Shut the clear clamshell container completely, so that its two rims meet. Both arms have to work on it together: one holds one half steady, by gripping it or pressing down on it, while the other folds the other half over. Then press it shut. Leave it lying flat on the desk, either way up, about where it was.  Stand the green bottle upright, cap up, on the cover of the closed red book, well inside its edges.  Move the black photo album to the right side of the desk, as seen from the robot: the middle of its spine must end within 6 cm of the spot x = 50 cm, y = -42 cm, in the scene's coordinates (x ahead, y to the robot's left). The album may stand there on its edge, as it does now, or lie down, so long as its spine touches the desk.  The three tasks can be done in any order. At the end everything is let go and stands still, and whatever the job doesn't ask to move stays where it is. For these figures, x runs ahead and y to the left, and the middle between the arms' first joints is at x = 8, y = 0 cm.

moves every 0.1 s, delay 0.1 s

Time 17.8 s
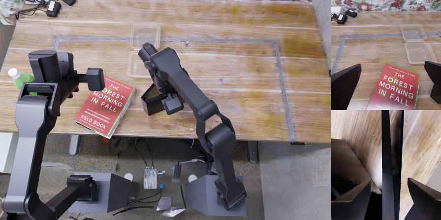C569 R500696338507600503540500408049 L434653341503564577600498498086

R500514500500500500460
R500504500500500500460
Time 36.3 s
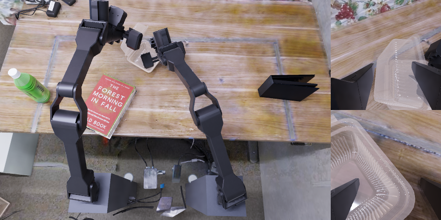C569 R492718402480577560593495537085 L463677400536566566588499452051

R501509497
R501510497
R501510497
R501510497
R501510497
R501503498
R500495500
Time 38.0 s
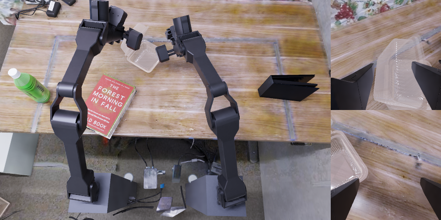C569 R512700398482580557593495537085 L464678399537566566588499452051

R558496510 L525514487
R556495510 L525517487
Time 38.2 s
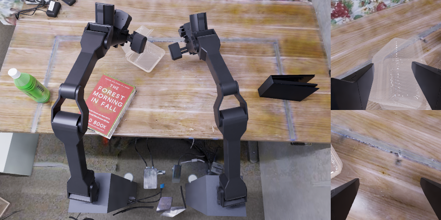C569 R521699399482580557593494537085 L467679398537566565587499452051

R544495508 L523519488
R533496505 L522520489
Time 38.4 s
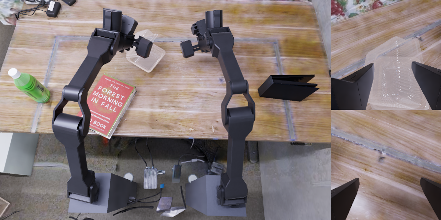C569 R535698402482580557593495537085 L473683394537566565587500452051

R516499502 L523520489
R505500501 L523521488
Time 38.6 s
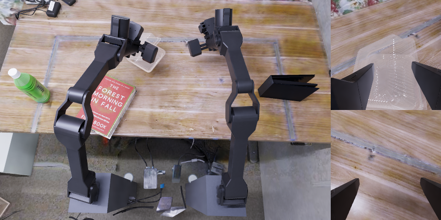C569 R541697403482580557593495537085 L478688392537566565587500451051

L520523489
L518525490
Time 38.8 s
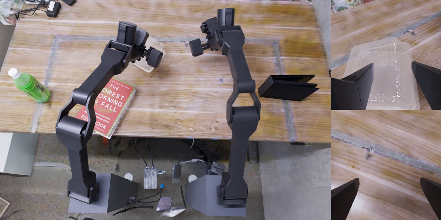C569 R541697403482580557593495537085 L482692390536566565587500451051

L509520494
L503517496
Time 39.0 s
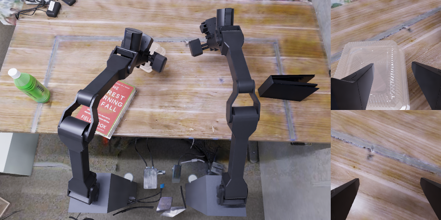C569 R541697403482580557593495537085 L486696388536566566587500451051

L500509498
L500506498
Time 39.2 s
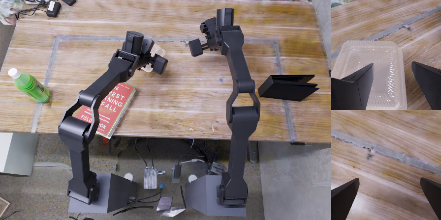C569 R541698403482580557593495537085 L486697388537565567588501452051

L499505499
L499504499
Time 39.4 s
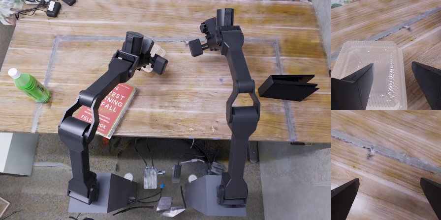C569 R541698403482580557593495537085 L486697388537564567588501452051

L500505498
L500505499
L499505499
L499505499
L500505498
L499505499
L499504499
L500505498
L500492498
L500479497
L485472490501496499500
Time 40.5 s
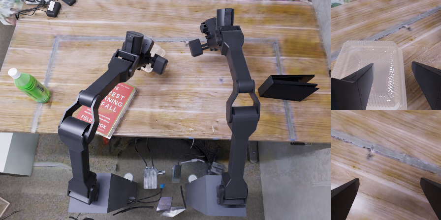C569 R541698403482580557593495537085 L486697387536566566588500452051

L470468483504492499500
L454483474505487500500
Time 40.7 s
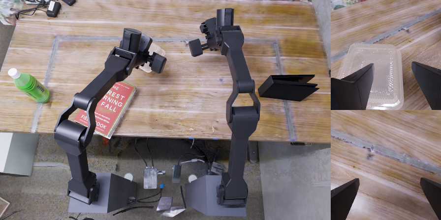C569 R541698403482580557593495537085 L485692385536566566588500452051

L446496469505484500500
L442503467506483500508
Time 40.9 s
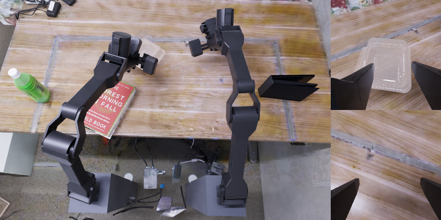C569 R541698403482580557593495537085 L473687379528563573593502463051

L443503467506483500508
L443502467506483500510
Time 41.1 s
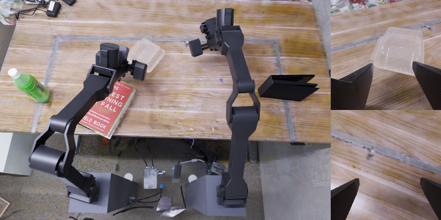C569 R541698403482580557593495537085 L461688373518560578597504474056

L444502467506482500500
L443501467506482500508
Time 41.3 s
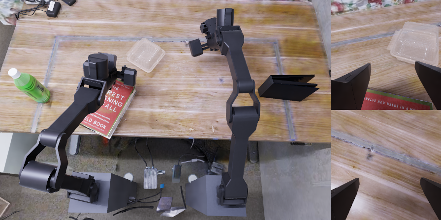C569 R541698403482580557593495537085 L450688366509556582599505486061

L443502467506482500505
L443503466506483500508
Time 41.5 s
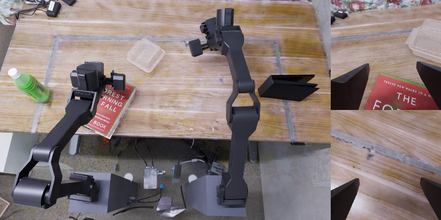C569 R541698403482580557593495537085 L438688359498553585600506499065

L444503466506483500505
L443502466507482500508
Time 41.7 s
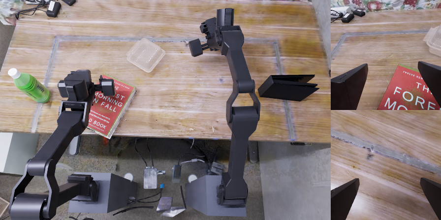C569 R541698403482580557593495537085 L427688353488549586599505511069

L443502466507482500500
L443503466506483500508
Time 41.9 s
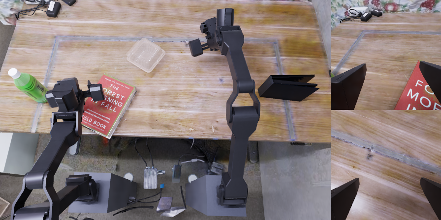C569 R541698403482580557593495537085 L415688346477545586597505524074

L443502466506484500505
L445502467506484500508
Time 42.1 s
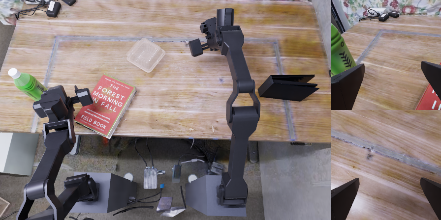C569 R541698403482580557593495537085 L403689339466541584593503536078

L446502469506484501504
L457501480504488500505
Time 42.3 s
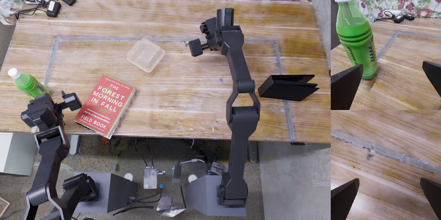C569 R541698403482580557593495537085 L392689332457538582589501546082

L466501490503492500500
L484500498501497500500
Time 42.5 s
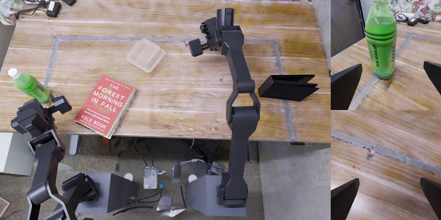C569 R541698403482580557593495537085 L384690329450536579584500554084

L495500500
hold
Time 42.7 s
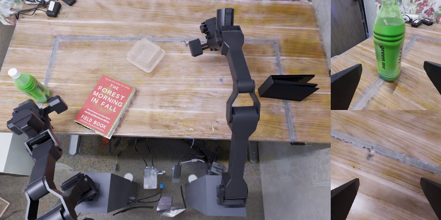C569 R541698403482580557593495537085 L381690328449535578584499555084

hold
hold
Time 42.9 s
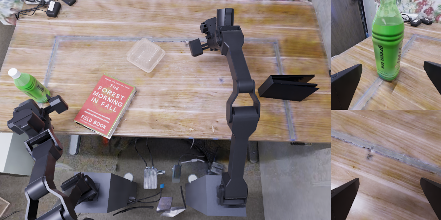C569 R541698403482580557593495537085 L381690329449535579584500554084

L493501509
L486505518
L480506526
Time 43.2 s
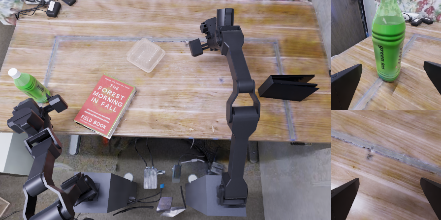C569 R541698403482580557593495537085 L380691331449536578584500555084

L478506530501499500500
L479505530
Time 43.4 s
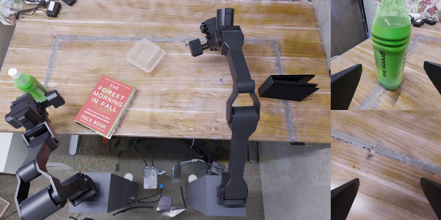C569 R541698403482580557593495537085 L375692336449535578583500555084

L481504528
L484504524
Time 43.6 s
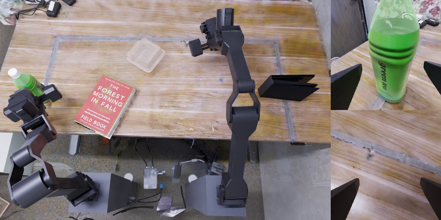C569 R541698403482580557593495537085 L371693342448535578583500555084

L485502523
L491501513500500501495
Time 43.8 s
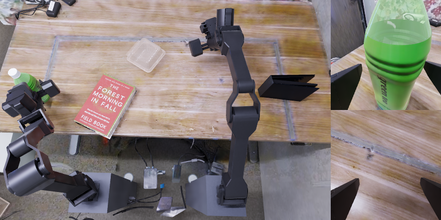C569 R541698403482580557593495537085 L368694347448535578583500555084

L497500504500500501495
L500501500500500500492
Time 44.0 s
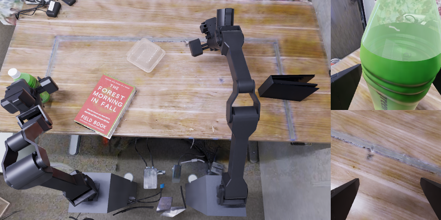C569 R541698403482580557593495537085 L367694349448535578583500555079

L501501500500500499492
L500501500500500500492
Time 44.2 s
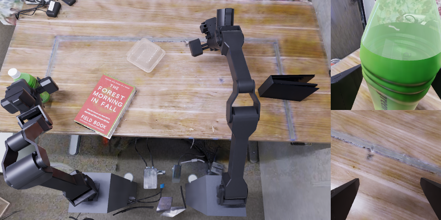C569 R541698403482580557593495537085 L367695349448535578583500555071

L500500500500500500492
L500500500500500500492
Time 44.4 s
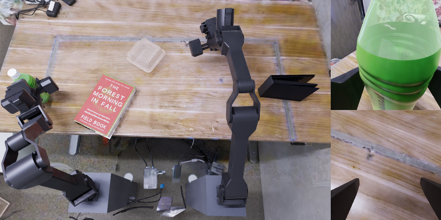C569 R541698403482580557593495537085 L367695349448535578583500555065

L500500499500500500492
L501500500500500500492
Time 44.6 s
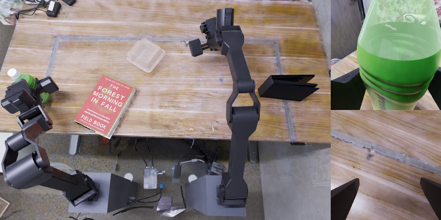C569 R541698403482580557593495537085 L367695349448535578583500555061

L500500500500500500495
L500499500500500500492
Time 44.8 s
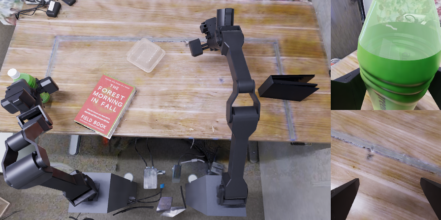C569 R541698403482580557593495537085 L367695349448535578583500555060

L500500499500500500495
L500500499500500500495
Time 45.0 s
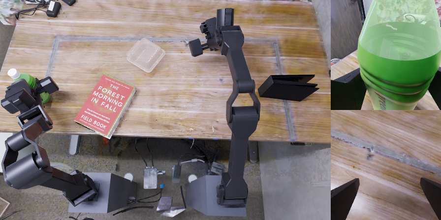C569 R541698403482580557593495537085 L367695349448535578583500555059

L501500500500500500506
hold
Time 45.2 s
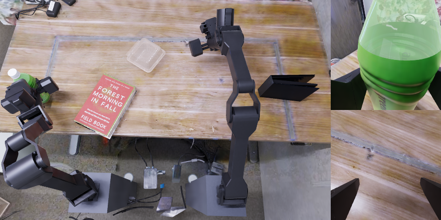C569 R541698403482580557593495537085 L367695349448535578583500555059

L500490500
L500481499
L500471499
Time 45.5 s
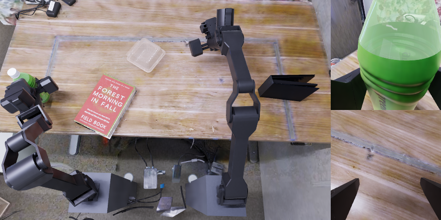C569 R541698403482580557593495537085 L367693349448535578583500555059

L501467499
L501469499
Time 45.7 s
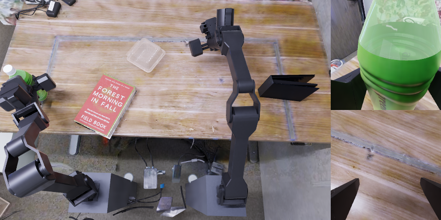C569 R541698403482580557593495537085 L367687349448535578583500555059

L500473499
L500485499
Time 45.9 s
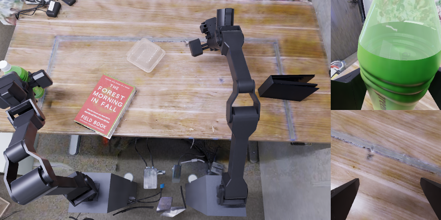C569 R541698403482580557593495537085 L367681349448535578583500555059

L501494500
hold
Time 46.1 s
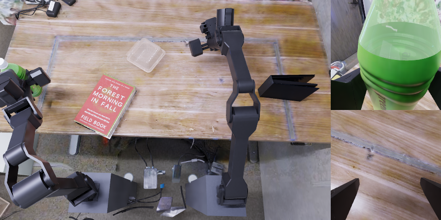C569 R541698403482580557593495537085 L367678349448535578583500555059

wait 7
L513500499500504500500
L526500497500507500500
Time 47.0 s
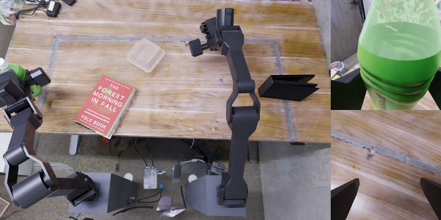C569 R541698403482580557593495537085 L367678349448535578583500555059

L545501495500512500500
L558500493500516500500
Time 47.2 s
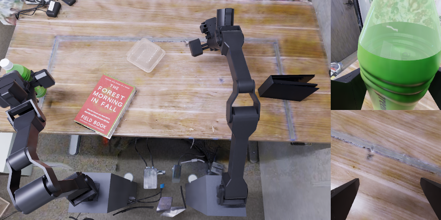C569 R541698403482580557593495537085 L374678348453535581587500550059

L565501492500517500500
L567500492500518500500
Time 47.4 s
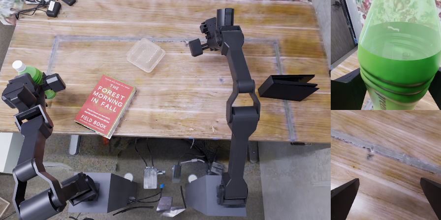C569 R541698403482580557593495537085 L386678347463534586592499540059

L568501492499518500500
L568501492499518500500
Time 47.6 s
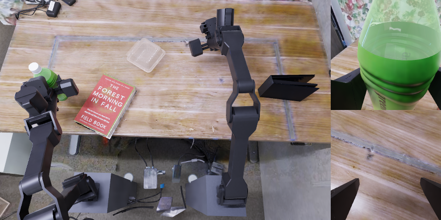C569 R541698403482580557593495537085 L400677345474534590596500528059

L568501492500518500500
L568501491500518500500
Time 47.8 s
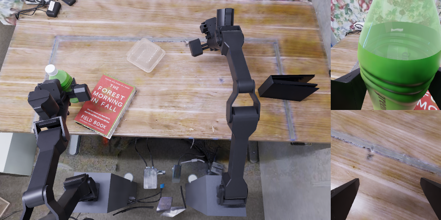C569 R541698403482580557593495537085 L414677344486535593599500515059

L560503492500516500500
L554506493499514500500
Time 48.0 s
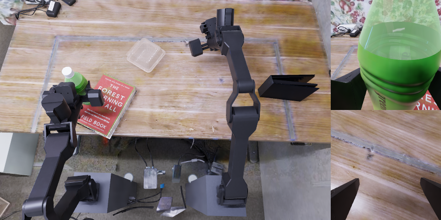C569 R541698403482580557593495537085 L427677342497534594600500503059

L533512496499509500500
L515515498500504500500
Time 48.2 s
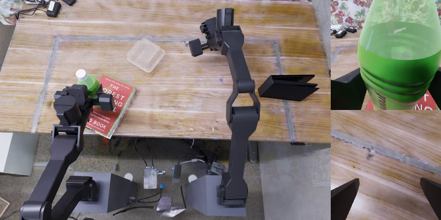C569 R541698403482580557593495537085 L437679341506535594600500494059

L502517500
L501514500
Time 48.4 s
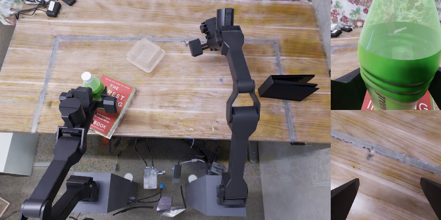C569 R541698403482580557593495537085 L439682340507535593600500492059

L500508500
L500503500
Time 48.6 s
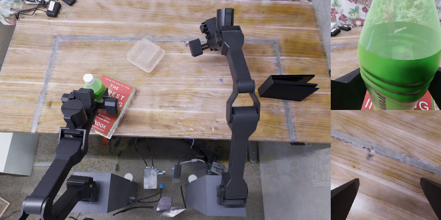C569 R541698403482580557593495537085 L439684340508534594600500492059

hold
hold
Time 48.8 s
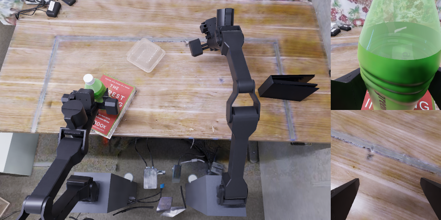C569 R541698403482580557593495537085 L439684340508534594600500492059

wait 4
L500500500500500500527
L500500500500500500527
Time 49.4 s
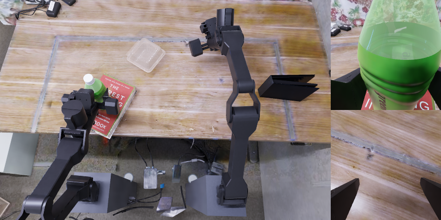C569 R541698403482580557593495537085 L439684340508534594600500492064

L500501500500500500517
hold
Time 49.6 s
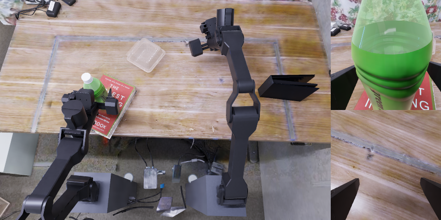C569 R541698403482580557593495537085 L439684340508535594600500492088

hold
hold
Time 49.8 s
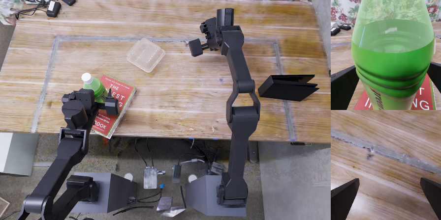C569 R541698403482580557593495537085 L439684340508535593600500492086

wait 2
L499497491
L499494483
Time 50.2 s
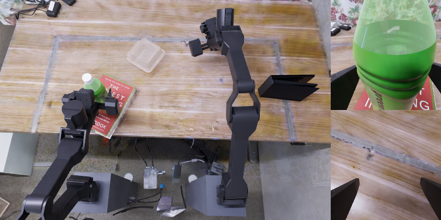C569 R541698403482580557593495537085 L439684340508534594600500492086

L499493474
L498491470
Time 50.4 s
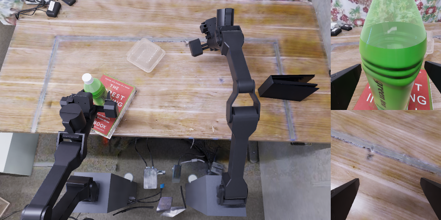C569 R541698403482580557593495537085 L438683336508534594600500492086

L498490468
L498491467
